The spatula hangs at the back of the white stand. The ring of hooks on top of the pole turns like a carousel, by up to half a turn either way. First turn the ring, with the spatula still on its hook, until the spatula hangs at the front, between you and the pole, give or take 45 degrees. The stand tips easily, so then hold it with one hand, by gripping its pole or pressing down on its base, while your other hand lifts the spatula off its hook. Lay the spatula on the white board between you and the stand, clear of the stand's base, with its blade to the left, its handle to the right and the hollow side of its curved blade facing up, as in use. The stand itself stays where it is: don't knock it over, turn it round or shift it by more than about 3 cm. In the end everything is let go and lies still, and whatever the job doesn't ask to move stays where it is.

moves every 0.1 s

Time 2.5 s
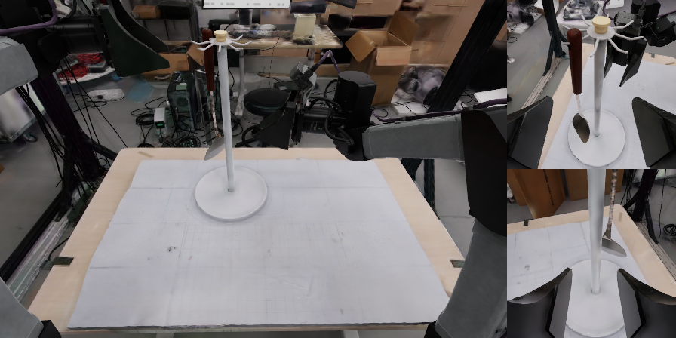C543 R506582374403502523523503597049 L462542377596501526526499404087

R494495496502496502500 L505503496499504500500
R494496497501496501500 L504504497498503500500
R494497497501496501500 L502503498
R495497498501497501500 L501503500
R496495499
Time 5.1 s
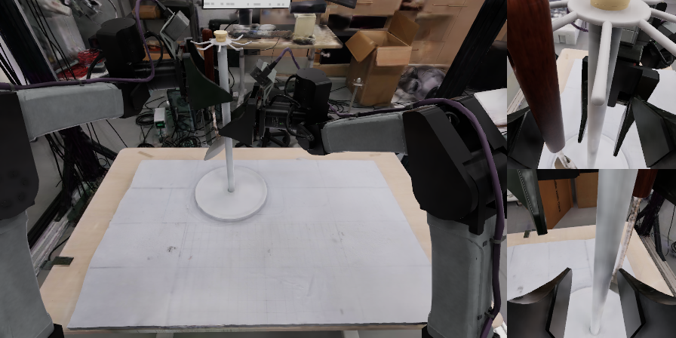C543 R486582378401499515515499599049 L491561382599497515515495401087

R501508506497504498500 L505495511503495499500
R501507505498503498460 L501494507503495499500
R501505504498503499460 L500494503503496499500
R500503502499502499476 L497495497503496499500
R500503499499499500491 L494495493503496499500
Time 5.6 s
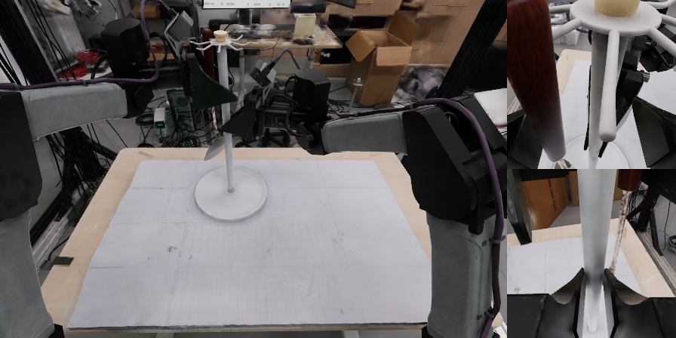C543 R486583380402501519519501598018 L492561383599496516515495401087

R500503499499499500491 L488494491503496499500
R500503499499500500491 L483485489506497499500
R500503499 L479476490509496498500
R500503499 L476473492510495498500
R500503499 L477475493510488497488
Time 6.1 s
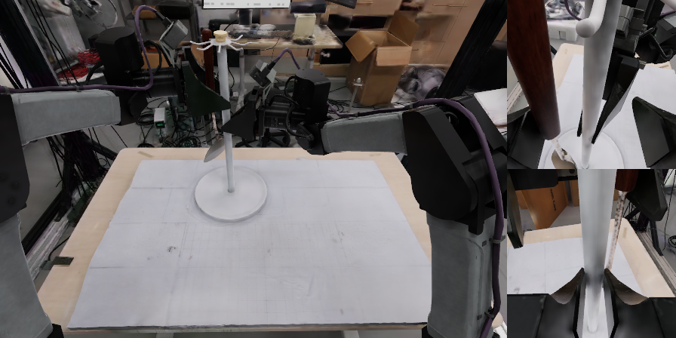C543 R486583380402501519519501598018 L489565381598498518517492402087

R500503499 L480478493509482496488
R500503499 L485480493509473495485
R500503499 L488477497510466495492
R500503499 L491476501510462496490
R500502499 L494475502511461497494
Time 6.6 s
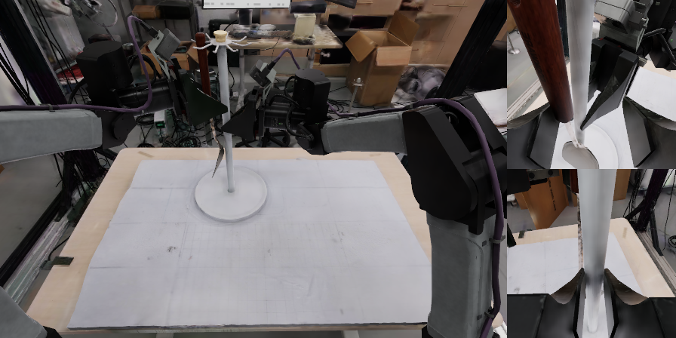C543 R486583380402501519519501598018 L486566376591497542542491409066

R500503499 L492476505511460497491
R500503499 L488480507510459497494
R500502499 L485481508509458497492
R500502499 L482480508509457497495
R500502499 L481478507509458497492
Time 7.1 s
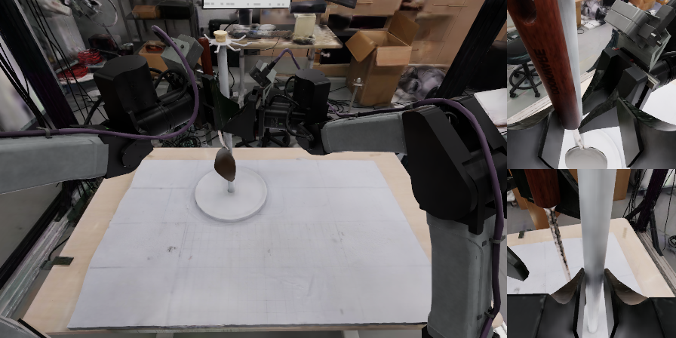C543 R486583380402500519519501598018 L490565375563496577577497436052

R500502499 L481478505510458497495
R500503499 L481477503510459497492
R500502499 L482477501510461496495
R500502499 L482478503510463496493
R500502499 L482480506509464495500
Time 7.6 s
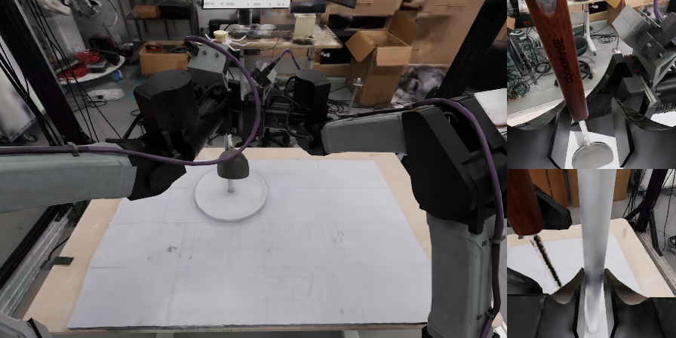C543 R486583380402500519519501598018 L493565374530494595595504470041

R500502499 L484479507509469495495
R500502499 L487476505509473494500
R500502499 L489477503508480494500
R500502500 L491478502507485494500
R500502500 L490480498506490494500
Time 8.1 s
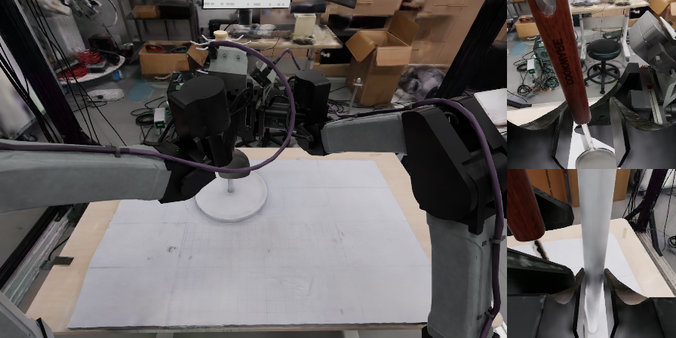C543 R486583380402500519519501598018 L492564375507490599600507493038

R500502499 L489481495506494494500
R500502499 L488481494506496494500
R500502499 L487482493506496494500
R500502500 L488483494506497494500
R500502500 L488483494505497494500
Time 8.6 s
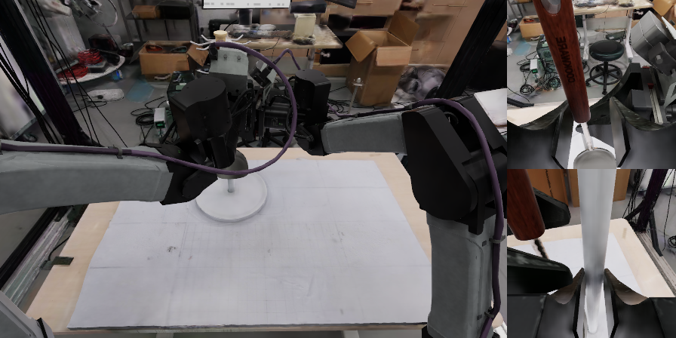C543 R486583380402500519519501598018 L492564375506490599600507495038

L488481494505497494500
R500502500 L489481494505497494500
R500502500 L489481494505497494500
R500502500 L489481494505497494500
L490482495505497495500
L493486496504498496500
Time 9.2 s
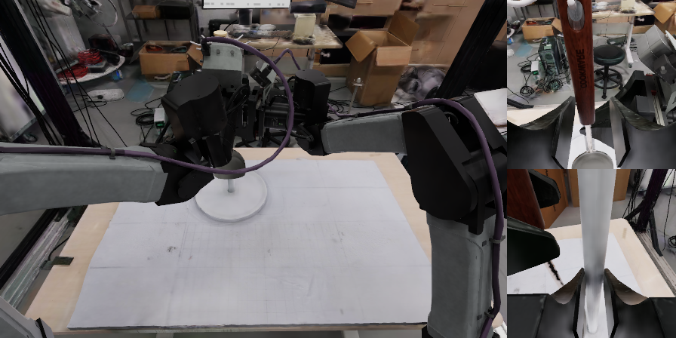C543 R486583380402500519519501598018 L490562374504487599600504497038

L496493498503499498500
hold
L500502500
L501502501
L501502501
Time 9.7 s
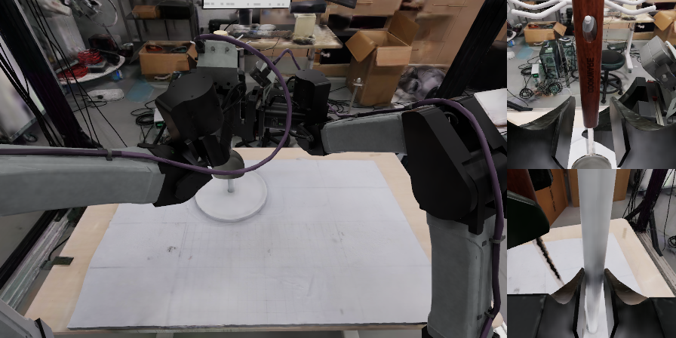C543 R486583380402500519519501598018 L489559373502484599600501498038

L501502501
L501502501
L501502501
L500502501
L500502501
hold
R500500500 L499501499499500500492
R500499500 L499501497499500500492
L499501497499500500491
L498501496
L499500497499500500471
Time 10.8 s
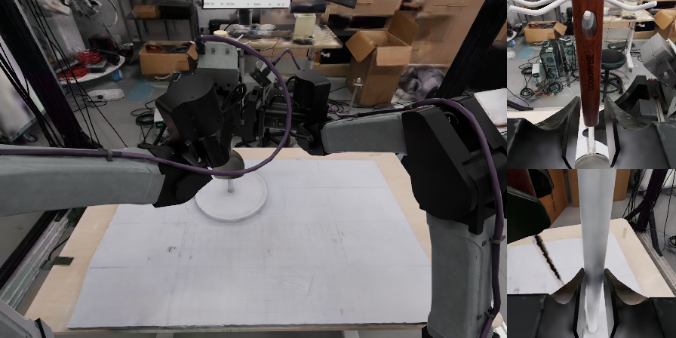C543 R486583380402500519519501598018 L489560373502484599600502498021

L499499497500500500474
L500497497500500500485
L500497497500500500485
L500497497500501500485
L500496497
L499494497
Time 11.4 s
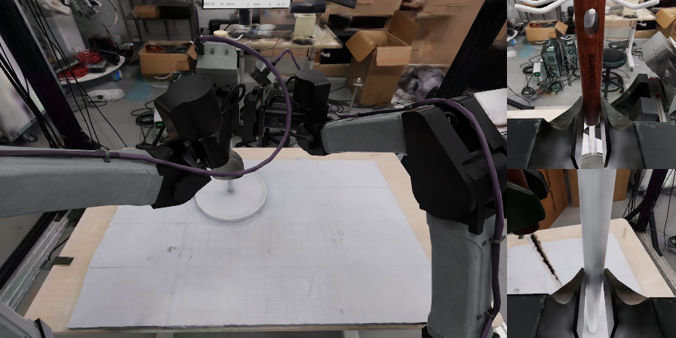C543 R486583380402500519519501598018 L488560373502485599600502499016

L500492496
L500491495500500499490
L500491491
L499491488501498498490
L499491482
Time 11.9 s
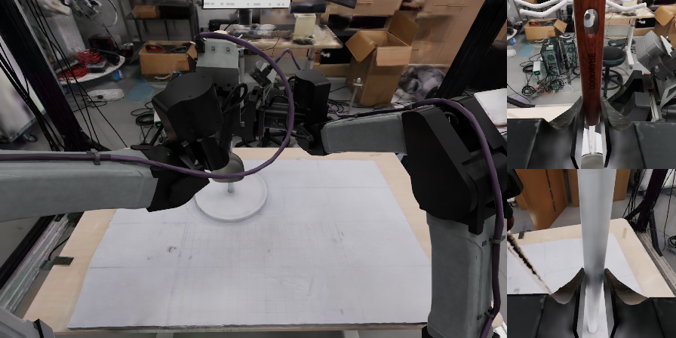C543 R486583380402500519519501598018 L489559370502486599600503498016

L499493477
L499493478502499499490
L500492481
L498492490502499498490
L497491496503499497490
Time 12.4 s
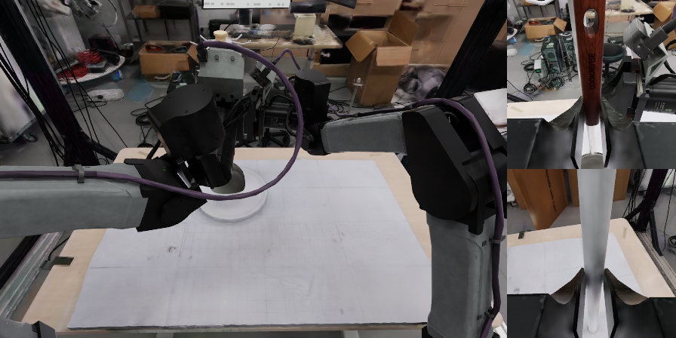C543 R486583380402500519519501598018 L491559361503487599600505497016

L496491500503499497490
L497492501503499497490
L498491501503499496490
L498491501503499496490
L498492501503500497490
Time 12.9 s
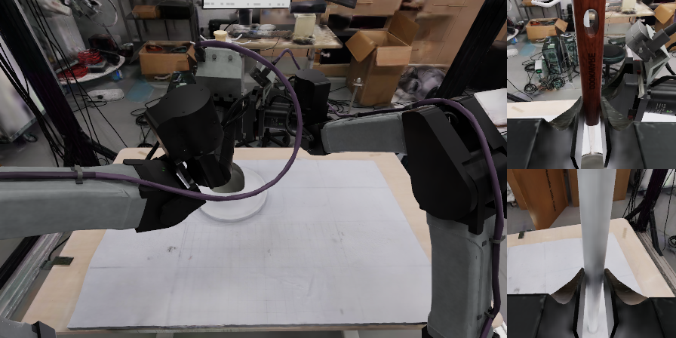C543 R486583380402500519519501598018 L490558361502486599600504498016

L499493501502500498490
L499495501
L500497501
L500498501
hold
L501498500
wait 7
L503505495495504505490
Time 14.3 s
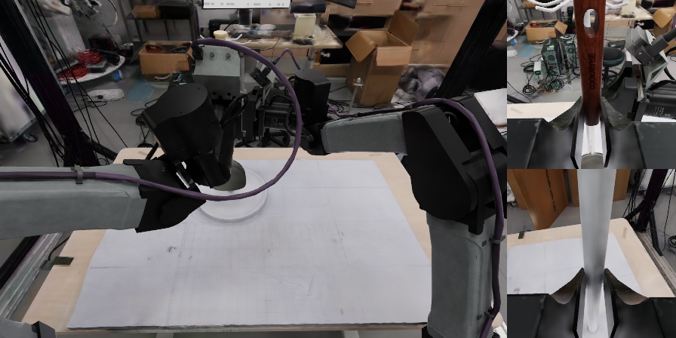C543 R486583380402500519519501598018 L490557361502485599600503498016

L506512490490508510490
L508519480483514516490
L511526473478519520490
L515533469473523523490
L517540467470526525490
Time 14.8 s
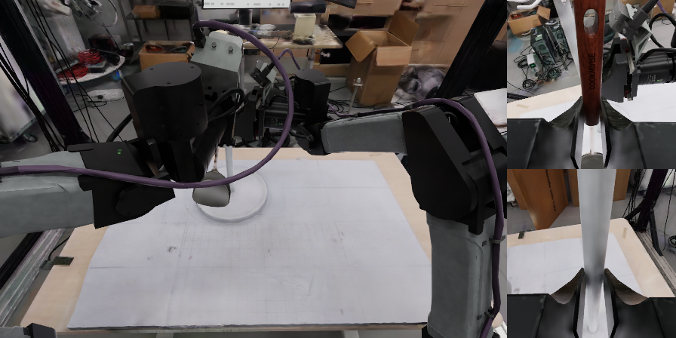C543 R486583380402500519519501598018 L490557354517500599597516483016

R500500500500499500534 L517549468468527527490
R500500500500499500534 L516555468467527528490
R500496501502500501524 L514559470467526528490
R500487502506500502500 L512559473467526528490
R500484502507500503500 L511565478468525530490
